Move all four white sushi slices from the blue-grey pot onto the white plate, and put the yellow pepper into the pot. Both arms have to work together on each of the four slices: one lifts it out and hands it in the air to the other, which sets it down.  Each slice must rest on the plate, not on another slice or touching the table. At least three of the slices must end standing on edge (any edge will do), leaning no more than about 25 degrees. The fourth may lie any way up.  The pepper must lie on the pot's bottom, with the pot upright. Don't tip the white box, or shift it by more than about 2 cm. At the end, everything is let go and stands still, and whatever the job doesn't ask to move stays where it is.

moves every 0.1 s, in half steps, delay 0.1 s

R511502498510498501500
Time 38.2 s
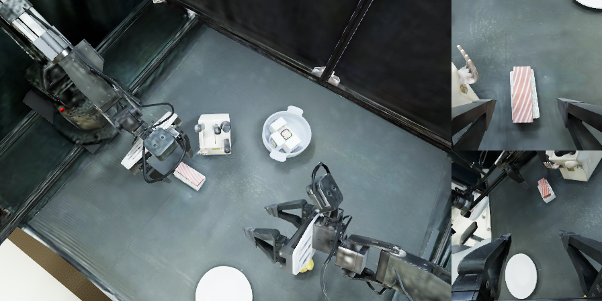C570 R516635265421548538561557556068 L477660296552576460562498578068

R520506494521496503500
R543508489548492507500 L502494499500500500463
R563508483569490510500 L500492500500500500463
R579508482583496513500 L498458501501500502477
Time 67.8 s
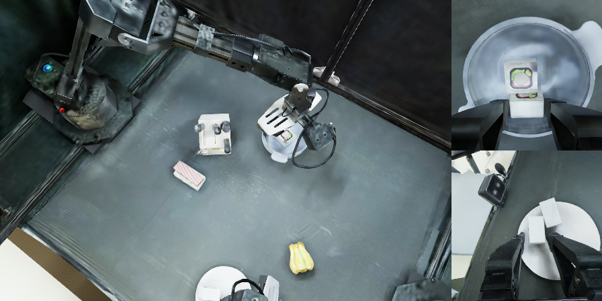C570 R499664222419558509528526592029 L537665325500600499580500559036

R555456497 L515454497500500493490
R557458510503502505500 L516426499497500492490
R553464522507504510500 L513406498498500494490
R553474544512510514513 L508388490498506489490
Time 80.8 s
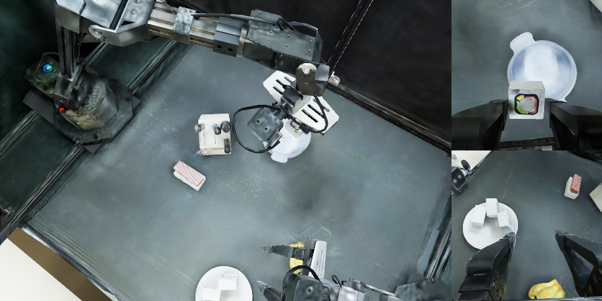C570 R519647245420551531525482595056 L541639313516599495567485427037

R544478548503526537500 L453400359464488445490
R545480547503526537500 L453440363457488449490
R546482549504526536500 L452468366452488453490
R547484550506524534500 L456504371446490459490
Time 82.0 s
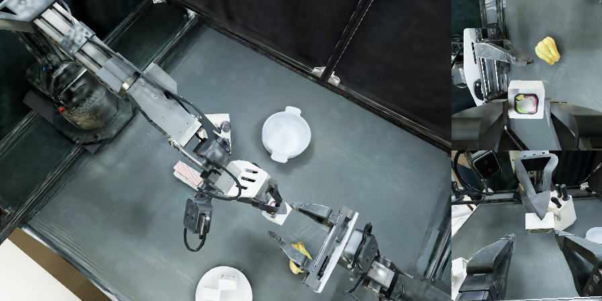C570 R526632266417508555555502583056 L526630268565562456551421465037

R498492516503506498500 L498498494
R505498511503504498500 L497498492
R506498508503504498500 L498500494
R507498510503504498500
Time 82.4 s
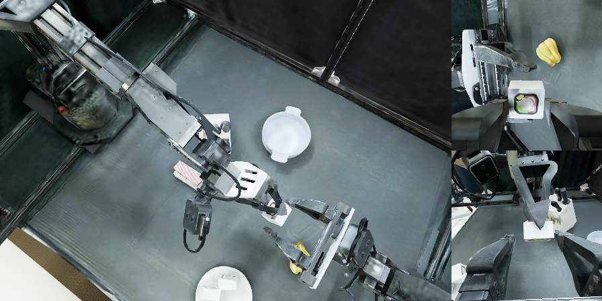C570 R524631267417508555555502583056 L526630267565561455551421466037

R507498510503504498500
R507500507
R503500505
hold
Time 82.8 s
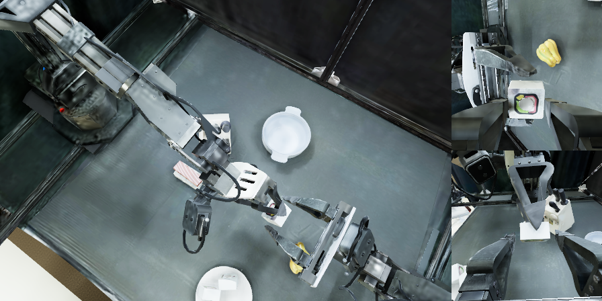C570 R525630268418508556556501583056 L526630267565561455551421466037

hold
hold
hold
R500502500500500500470
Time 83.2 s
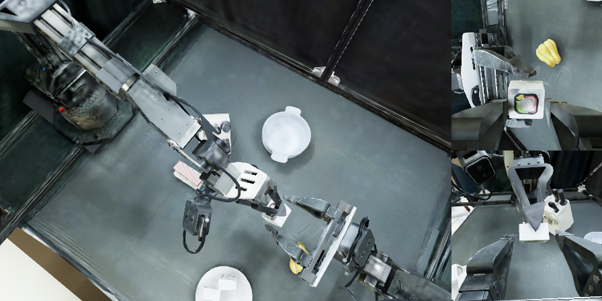C570 R525630268418508556556500583056 L526630267565561455551421466037

R498500497500500500470
R497502495500500500482
R499502498500500500490
R499502498500500500490
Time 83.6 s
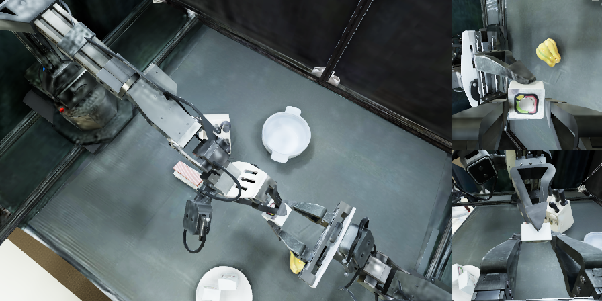C570 R525630268418508556556500583036 L526630267565561455551421466037

R499502498499500498490
L499500498500500500524
L498500501500500500524
L500500500500500500517
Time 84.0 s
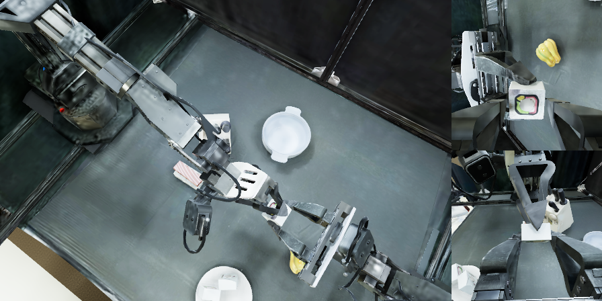C570 R525631268418508557557500582036 L526630267565561455551421466050

L501500502
L502498503
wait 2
L502498503
hold
R506500494 L496496505
R511498491 L491490508
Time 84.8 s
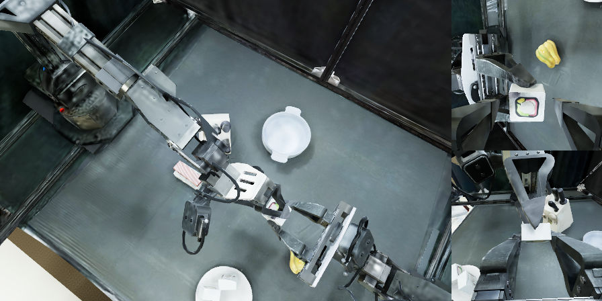C570 R525630268418508557557500582036 L526630267565562455551421466059

R521508467494496494490 L465472523
R531520441486490485490 L439458535501502497500
R509538412472480468490 L407450540499506498500
R487556393460472454490 L383454541499510498500
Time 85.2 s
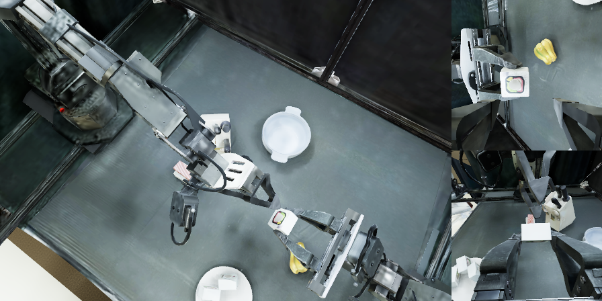C570 R527630262417514553554501584036 L519626271565561455551421466059

R466572376455466439490 L364458541500512500500
R456570371457466430490 L355462545503514501500
R452570373459468427490 L364470541501514502500
R452568373463470426490 L381476538501514502500
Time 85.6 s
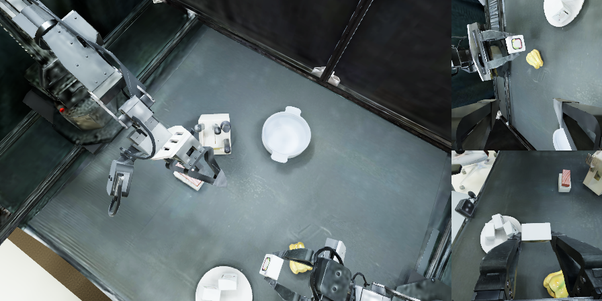C570 R522641241421555527538508592036 L496616278562560450548420464059

R459568405478478441490 L419490527502510503500
R462564434489482454490 L448500515504508502500
R470550469495490474490 L477510508
R482534490498498489490 L491512501
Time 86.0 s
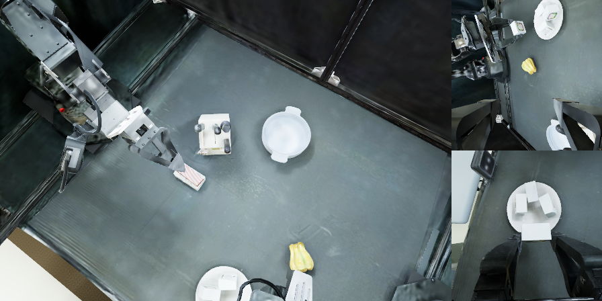C570 R514652225442581508528511595036 L482612283560560446546420461059

R489516498 L497514499
R493506497 L499514498
R494502499 L499514498
R497504499 L499514498
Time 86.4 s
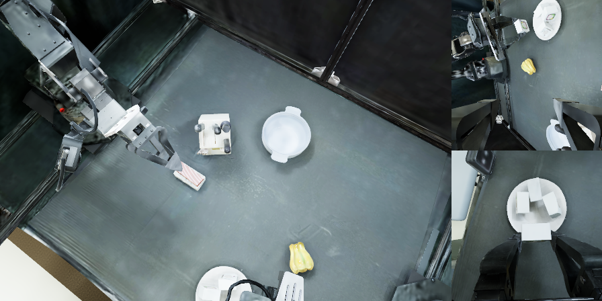C570 R513655224444583507528510595036 L482612283560560446545420461059

R496502498 L499512498
L497510499
L499504498
hold
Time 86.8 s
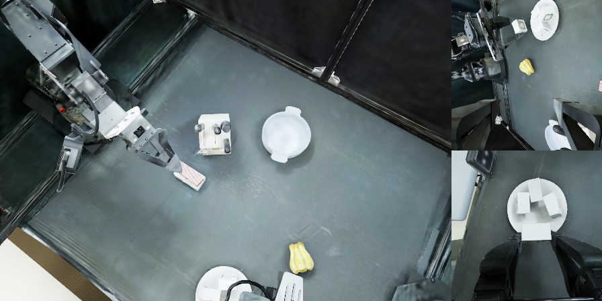C570 R513655224444583507528510595036 L482613283559561447546421460059

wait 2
R494510499
R490520499
R486532500499502503490
R483538499499502506490
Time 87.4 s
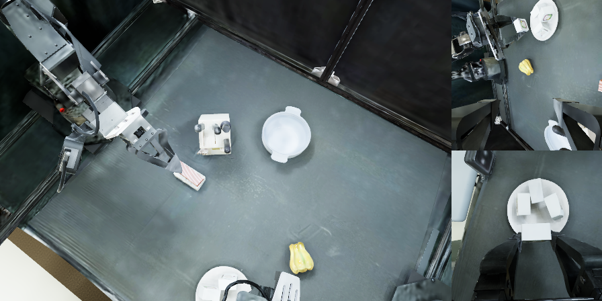C570 R511658224444582507528511595036 L481614283559561447546421460059

R486538500499500506490
R492536498499500503490
R500526500
R506516498
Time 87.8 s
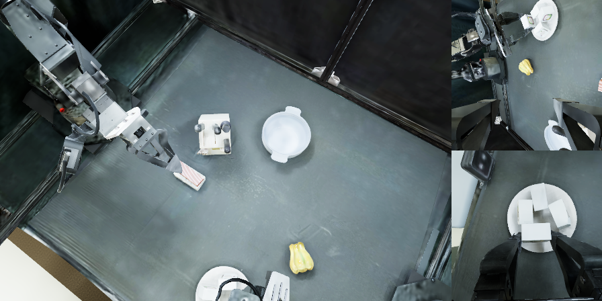C570 R507662224440580507529513595036 L481614283559561447546421460059

R512510500
R512508500
R512510500
R512510500
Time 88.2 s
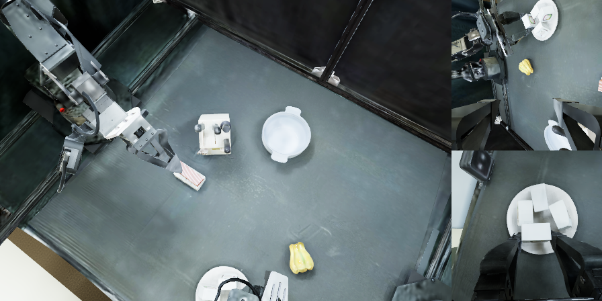C570 R507663224440580508529512595036 L481614283559561447546421460059

R504514499
R497518499
R496520501
R492516503
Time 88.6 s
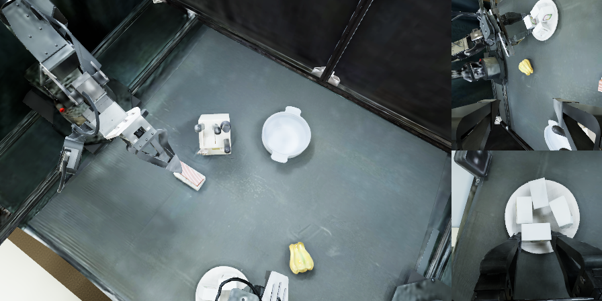C570 R507665224441581507529512595036 L481614283559561447546421460059

R494508502
R494500502
R496498501501500502514
R494496502501500502509
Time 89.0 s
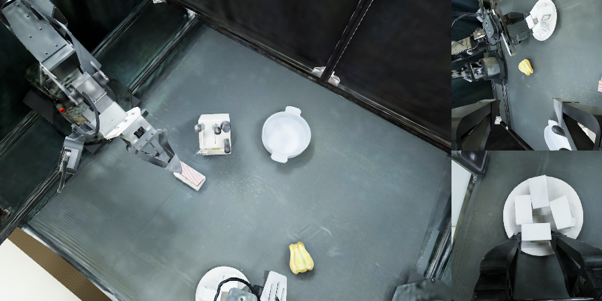C570 R507667224441581507529512595038 L481614283559561447546421460059

R497498502501500502505
R496498501
R506488501
R519476500
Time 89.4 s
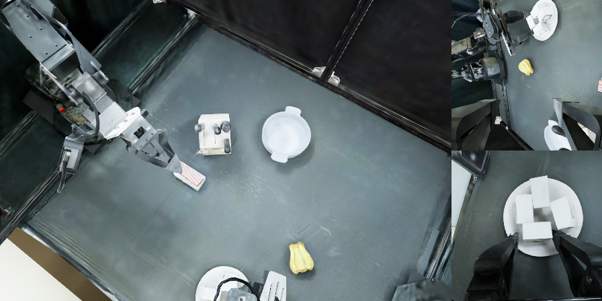C570 R507667224441581507528512595045 L481614283559561447546421460059

R532454498500502500500
R544442497
R562448507489518495523
R577458519482532490523
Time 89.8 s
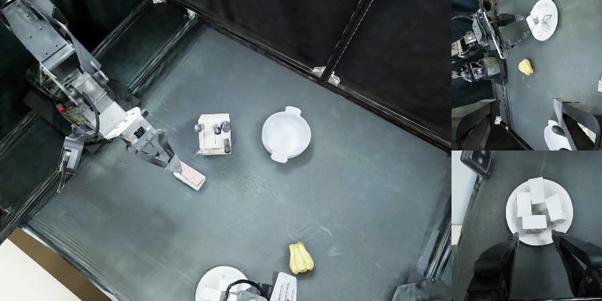C570 R512660224441580508529512595050 L481614283559561447546421460059

R606472541473556484513
R629480561465574480500
R643484571461588478500
R648486568461596478500
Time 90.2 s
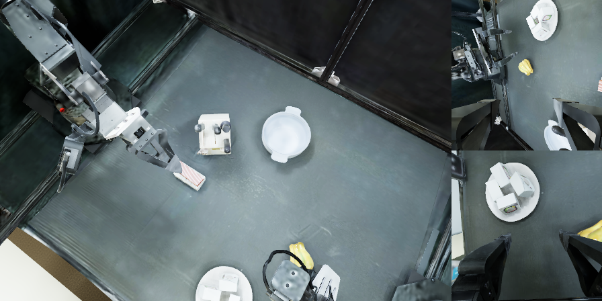C570 R529654230452587512561524576067 L481614283559561447546421460059

R625488554468584480500
R605494543476570482500
R565500526485542488500
R538504514493522493500
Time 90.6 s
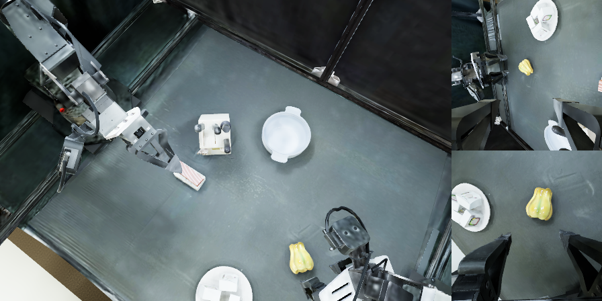C570 R548650240467593515590527533067 L481614283559561447546421460059

R519506504497510495500
R513508501498504497500
R512508500
R511506502
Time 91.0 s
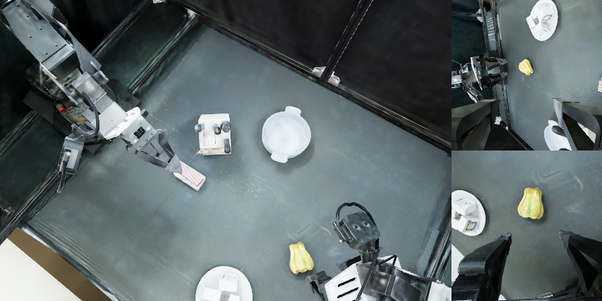C570 R550650240469594515593526527067 L481614283559561447546421460059

R510508501
R508506502
R504504502
R504504502
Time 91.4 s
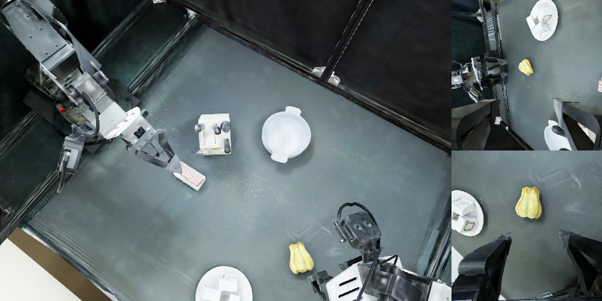C570 R551651240470594515593526526067 L481614283559561447546421460059

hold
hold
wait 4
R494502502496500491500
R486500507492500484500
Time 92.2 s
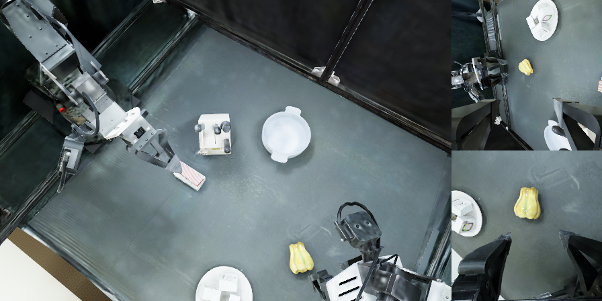C570 R552651241471595514593524526067 L481614283559561447546421460059

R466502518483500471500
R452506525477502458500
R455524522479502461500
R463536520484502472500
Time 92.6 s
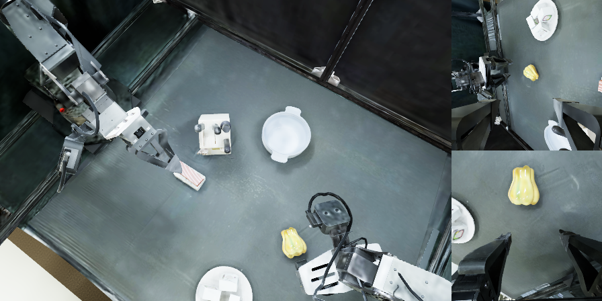C570 R548654243492600503597507525067 L481614283559561447546421460059

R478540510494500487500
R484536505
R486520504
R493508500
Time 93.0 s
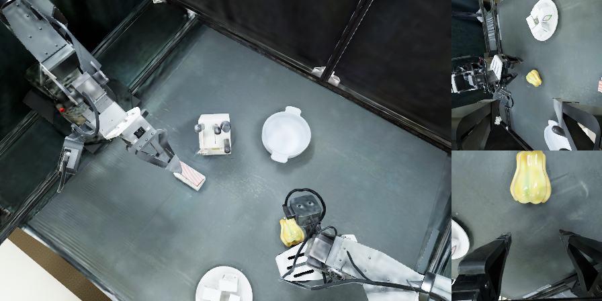C570 R545662245501600498597499525067 L481614283559561447546421460059

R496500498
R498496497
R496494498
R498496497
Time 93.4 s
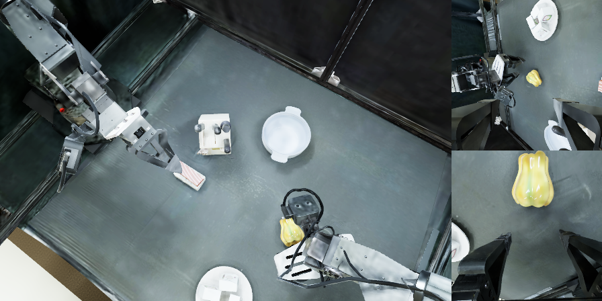C570 R544663245501600499597499524067 L481614283559561447546421460059

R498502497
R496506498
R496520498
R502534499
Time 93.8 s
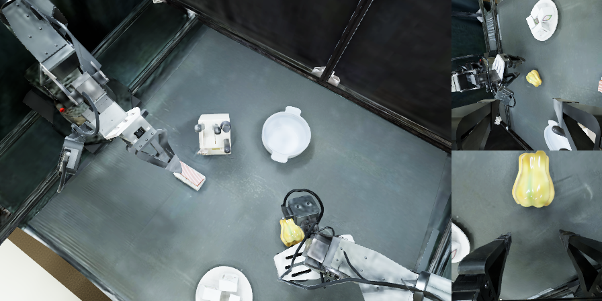C570 R544663245500600499597500524067 L481614283559561447546421460059

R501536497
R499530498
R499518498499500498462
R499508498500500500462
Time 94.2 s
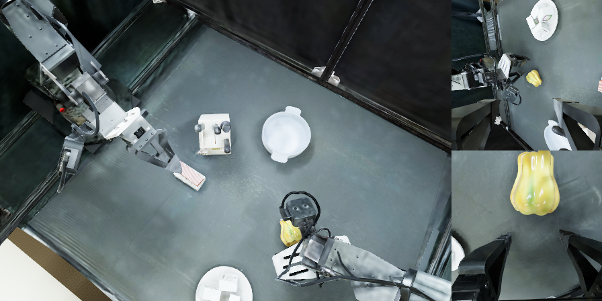C570 R544669245500600499597500524061 L481614283559561447546421460059

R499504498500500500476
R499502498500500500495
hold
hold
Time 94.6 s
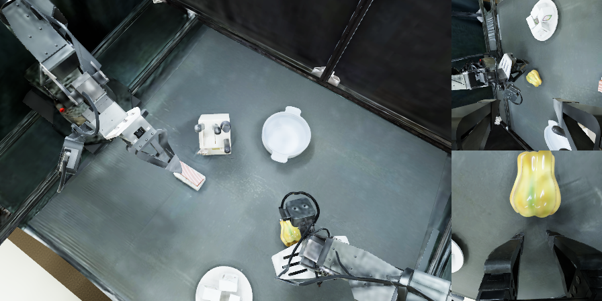C570 R544669245501600499597500524030 L481614283559561447546421460059

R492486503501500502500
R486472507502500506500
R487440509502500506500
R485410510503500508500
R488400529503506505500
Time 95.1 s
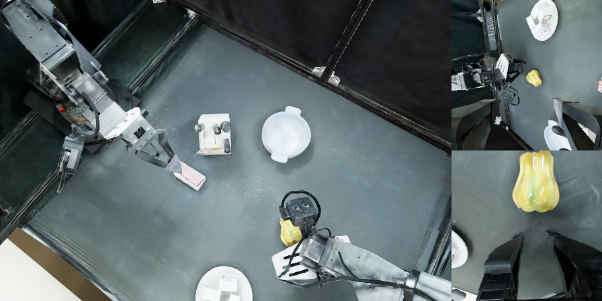C570 R543666245500600499597500524030 L481614283559561447546421460059

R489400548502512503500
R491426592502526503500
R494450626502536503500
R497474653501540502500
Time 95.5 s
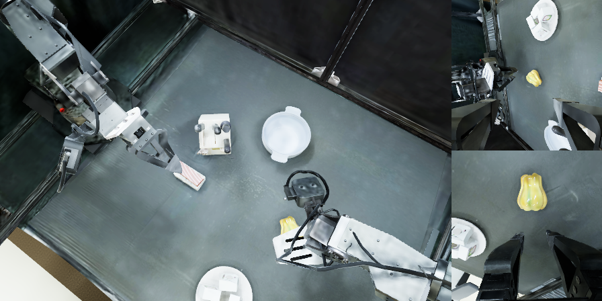C570 R542651254499600499599501515030 L481614283559561447546421460059

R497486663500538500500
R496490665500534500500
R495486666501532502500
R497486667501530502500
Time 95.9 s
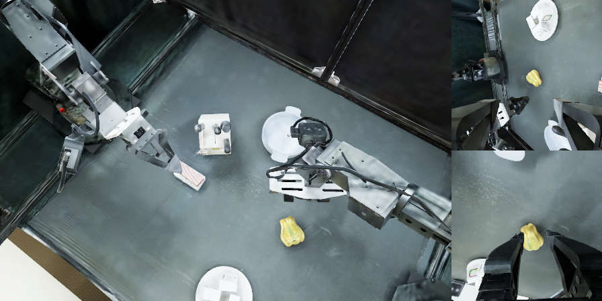C570 R541650281501600498600499493030 L481614283559561447546421460059

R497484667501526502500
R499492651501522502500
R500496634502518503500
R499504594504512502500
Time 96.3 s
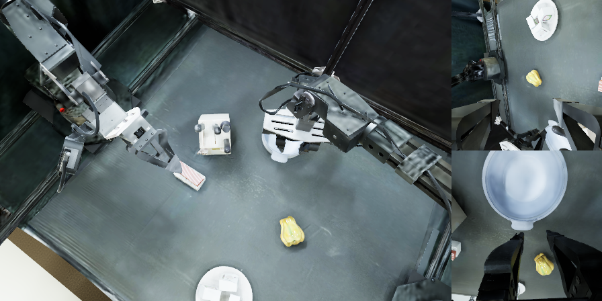C570 R540651307501600497598498479030 L481614283559561447546421460059

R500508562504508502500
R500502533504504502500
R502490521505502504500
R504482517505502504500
